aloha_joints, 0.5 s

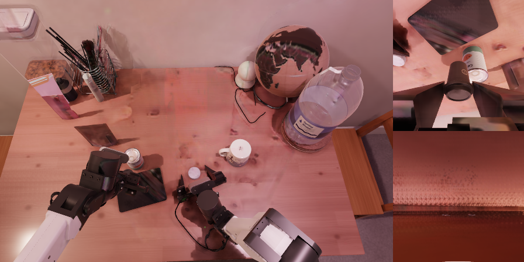R joints 44 126 49 52 22 8, 398 1 13, 85 33 -41, -36 93 0, 87. L joints -19 84 67 -43 -1 0, 351 193 160, 46 -13 -88, 29 96 1, 35. Camera 150 6 865, 43 -2 -90, -2 -100 1
[-0.323, 1.460, 1.175, -0.743, -0.022, -0.007, 0.40, 0.761, 2.193, 0.863, 0.911, 0.381, 0.143, 0.99]

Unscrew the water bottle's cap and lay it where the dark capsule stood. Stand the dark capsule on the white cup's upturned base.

[-0.323, 1.460, 1.175, -0.742, -0.022, -0.009, 0.00, 0.760, 1.974, 0.843, 0.672, 0.370, 0.149, 1.00]
